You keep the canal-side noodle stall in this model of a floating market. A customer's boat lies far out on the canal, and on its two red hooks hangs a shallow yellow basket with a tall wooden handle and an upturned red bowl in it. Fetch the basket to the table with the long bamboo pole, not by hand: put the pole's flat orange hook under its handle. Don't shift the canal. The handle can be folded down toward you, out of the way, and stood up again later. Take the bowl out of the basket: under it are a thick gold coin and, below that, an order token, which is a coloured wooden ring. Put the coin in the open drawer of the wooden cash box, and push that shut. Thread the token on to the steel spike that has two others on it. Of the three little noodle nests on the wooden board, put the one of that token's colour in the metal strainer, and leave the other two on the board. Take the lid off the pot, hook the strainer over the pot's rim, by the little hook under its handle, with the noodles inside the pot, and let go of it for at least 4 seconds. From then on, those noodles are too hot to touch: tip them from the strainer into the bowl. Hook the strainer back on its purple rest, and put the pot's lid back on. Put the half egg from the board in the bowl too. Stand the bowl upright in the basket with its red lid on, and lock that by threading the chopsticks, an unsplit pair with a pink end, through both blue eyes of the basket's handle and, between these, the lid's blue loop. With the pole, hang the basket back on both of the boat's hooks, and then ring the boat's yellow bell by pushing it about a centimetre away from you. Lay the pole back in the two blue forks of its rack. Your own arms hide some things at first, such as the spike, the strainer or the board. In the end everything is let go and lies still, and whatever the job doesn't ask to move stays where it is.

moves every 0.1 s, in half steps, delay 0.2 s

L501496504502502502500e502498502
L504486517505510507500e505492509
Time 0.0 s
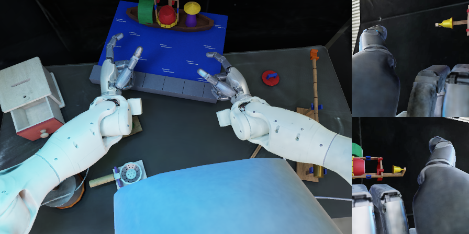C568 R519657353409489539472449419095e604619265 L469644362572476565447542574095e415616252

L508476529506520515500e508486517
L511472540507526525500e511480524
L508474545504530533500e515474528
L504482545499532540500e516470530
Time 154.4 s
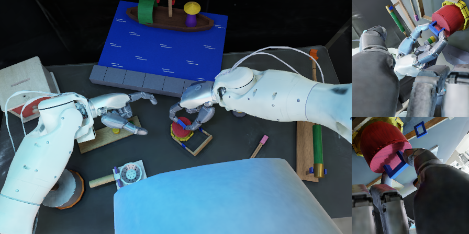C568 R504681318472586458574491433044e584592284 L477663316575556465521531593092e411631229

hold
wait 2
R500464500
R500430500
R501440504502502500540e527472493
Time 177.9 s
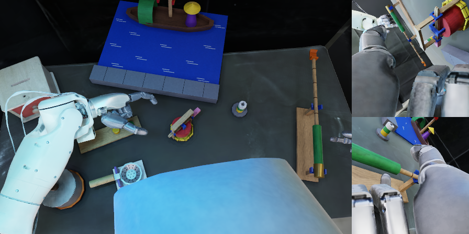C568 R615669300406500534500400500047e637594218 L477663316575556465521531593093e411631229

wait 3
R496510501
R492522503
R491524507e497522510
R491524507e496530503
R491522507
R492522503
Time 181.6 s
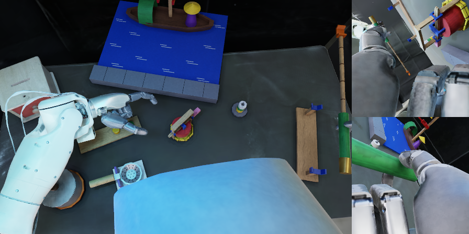C568 R608651303407500536499400499019e636571223 L477663316575556465521531593093e411631229

R465514506496492503490e431432661
R455522508495490505490e446468626
R461522503493492505490e466494576
R488510497
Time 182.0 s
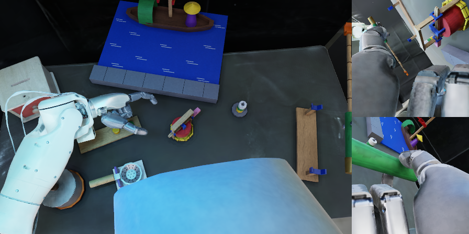C568 R607650304406500534500400499019e630559237 L477663316575556465521531593093e411631229

hold
hold
hold
R491504495500498502490e502504500
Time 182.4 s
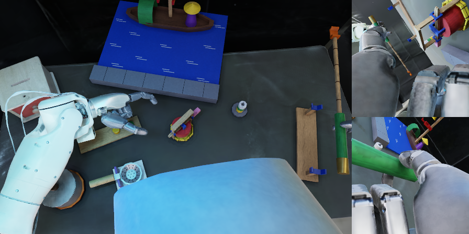C568 R605652304406500533500400501019e628559244 L477663316575556465521531593093e411631229

R471516478496488503490e504510499
R447530457492476503490e508520499
R427538436489468505490e510526497
R414542419489462507490e513534496
R409540408489454507490e515540492
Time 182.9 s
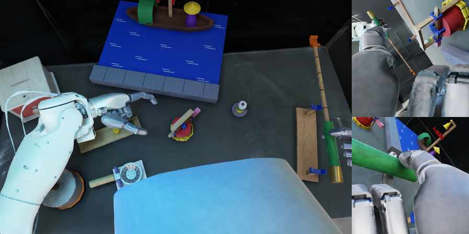C568 R595657295402499517502400506019e629563244 L477663316575556465521531593093e411631229

R414536400493450505490e515542490
R422530399497452506490e514542486
R432526403501452504490e514540482
R447522411506454501490e513538479
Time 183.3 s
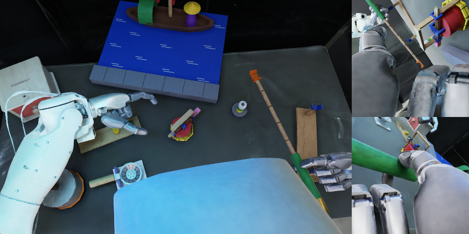C568 R577665274402495481503401512019e632571242 L477663316575556465521531593093e411631229

R461518423508460499490e511532479
R470516438510466499490e508528481
R480514453510472499490e508524483
R488510466508480497490e506518485
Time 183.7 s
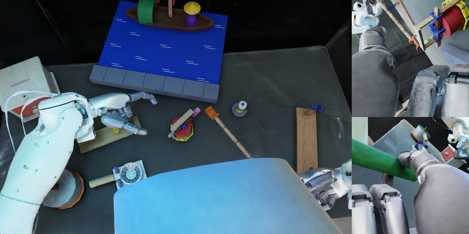C568 R568669258413497451500400506019e634577238 L477663316575556465521531593093e411631229

R494506481504490499490e503508490
R497502494e500504498
hold
hold
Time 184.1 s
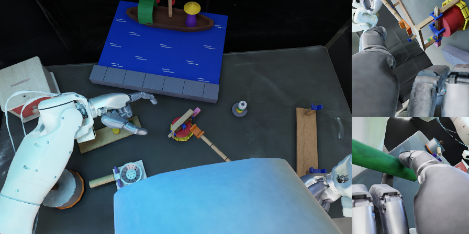C568 R566670253417500444498400502019e635580236 L477663316575556465521531593093e411631230

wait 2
L495498522504496502500e505500509
L486492575517486510500e514498532
L479476636532474518500e527492560
L471450680543466524500e538482581
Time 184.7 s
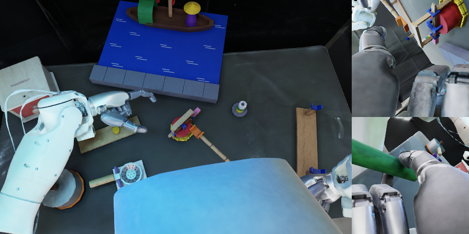C568 R566670253418500443498400502019e635580236 L475663323574561472515526595093e413630234

L467424695549464526500e545470590
L470400688551466527500e549458593
L476390660545470524500e546452582
L485400621536478519500e540456564
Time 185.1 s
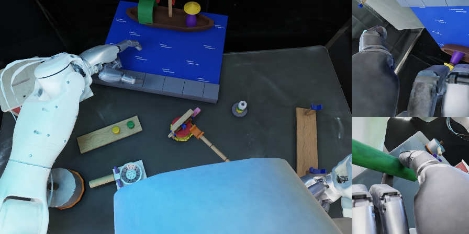C568 R566670253418500443498400502019e635580236 L467645367560577520484487598093e422624251

L493432570523486511500e525470537
L499472524510494503500e508488513
L499498504
hold
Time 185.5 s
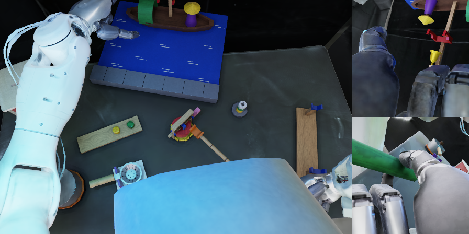C568 R566670253418500443498400502019e635580236 L465633380553577536477472593093e427618259

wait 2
R493508505
R488516513498500500490
R486520512
R485520510496500499490
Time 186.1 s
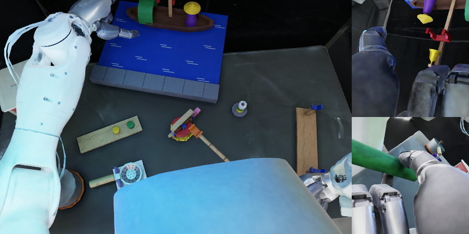C568 R565672255417500444499400503019e634580240 L465633380552577536477472593093e427618259

R482512514
R482504518
R481500520e495510511
R481500520e497512508
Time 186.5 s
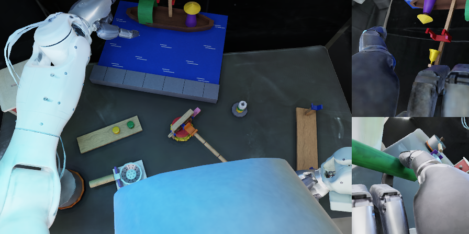C568 R561674258417499444499400504019e630581248 L465633380552577536477472593093e427618259

R481500520
R479500520
R488500513
R495488505
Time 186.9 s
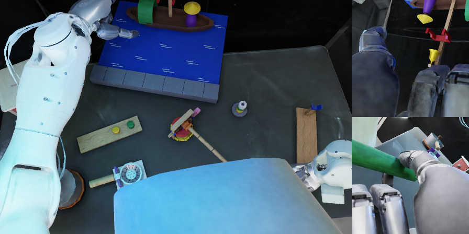C568 R557674262417499444499400504019e629582251 L465633380552577536477472593093e427618259

R498476502e516500470
R500456502e527496449
R500438502
R500416502
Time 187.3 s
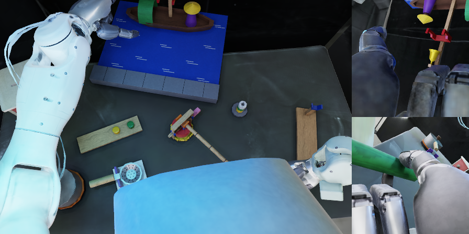C568 R556669262418499443498400505019e631581246 L465633380552577536477472593093e427618259

R500402502
R497440506e511492457
R495470505
R498490504
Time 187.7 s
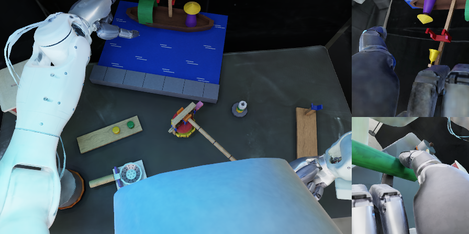C568 R556655262417499444498400505019e636580233 L465633380552577536477472593093e427618259

hold
hold
hold
hold
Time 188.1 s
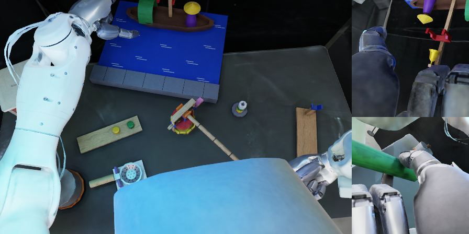C568 R556654263417499444498400504019e636580231 L465633380552577536477472593093e427618259

R500500502e500500502
R499500510500506500490e500502498
R497500522502514500490e503508490
R493500535504520501490e504514484
R492500545506524501490e504520482
R489500553506528503490e502526482
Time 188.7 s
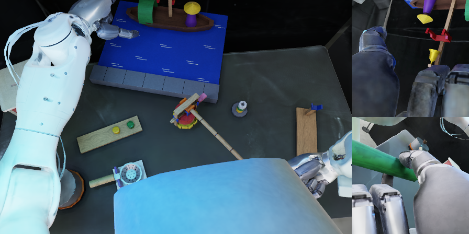C568 R555654267413500451499400503019e636582230 L465633380552577536477472593093e427618259

R484496561505530505490e502534482
R482494566503532504490e500538486
R477492570503534506490e497544490
R471492569501532508490e495548495
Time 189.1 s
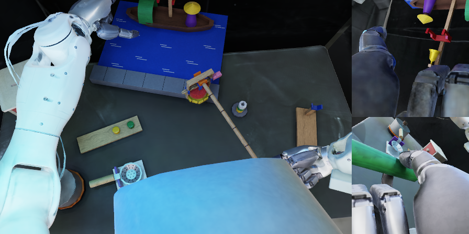C568 R552653279404499472501400500019e637588227 L465633380552577536477472593093e427618259

R463490570501530510490e491552505
R455484571501528510490e488554515
R447482568497524510490e483554522
R439478565497520510490e480552534
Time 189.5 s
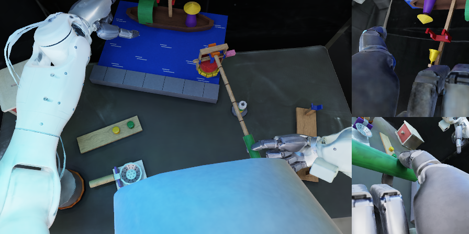C568 R544652293400492494508400500019e635599228 L465633380552577536477472593093e427618259

R430476558497516508490e476544543
R425472551495512505490e473538551
R424470543496508503490e471530557
R423472535496504501490e468522558
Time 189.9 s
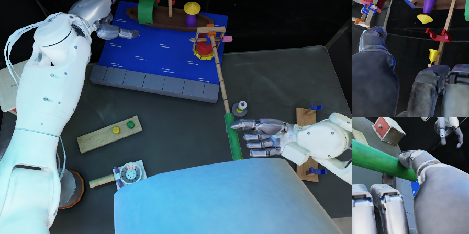C568 R529647305401487507513401502019e630608236 L465633380552577536477472593093e427618259

R424474527496502498490e466512562
R429476519499500496490e468504560
R433476516499500494490e468498558
R442482511499498492490e469492553
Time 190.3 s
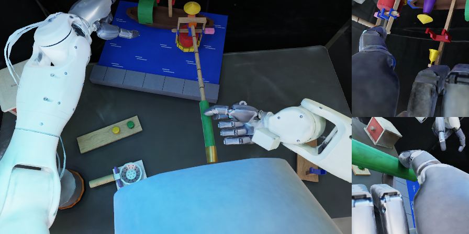C568 R513642310401489508512401505019e623611248 L465633380552577536477472593093e427618259

R451484506501498490490e472488547
R459486505501498490490e477486539
R469488504503498492490e480486532
R479492503e487490521
